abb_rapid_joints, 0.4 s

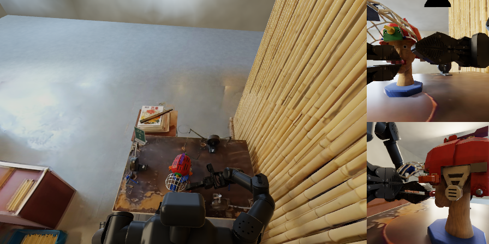R joints -64 -43 102 -71 -113 48 65, 331 -29 117, -28 96 1, 0 1 -100, 0. L joints -7 36 -78 -116 -66 64 15, 388 28 93, 97 -23 0, 0 1 -100, 8. Camera -99 -3 1261, 66 1 -75, 5 -100 2
T_ROB_R: MoveAbsJ [-64.2,-42.8,101.8,-70.6,-113.2,48.3,64.7], vmax, fine, tool0;
T_ROB_R: g_MoveTo 0.0;
T_ROB_L: MoveAbsJ [-6.6,35.9,-77.9,-115.6,-66.4,63.7,15.1], vmax, fine, tool0;
T_ROB_L: g_MoveTo 7.6;

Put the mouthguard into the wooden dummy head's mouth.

T_ROB_L: MoveAbsJ [-7.5,35.5,-77.6,-115.0,-65.9,63.2,14.5], vmax, fine, tool0;
T_ROB_L: g_MoveTo 0.0;
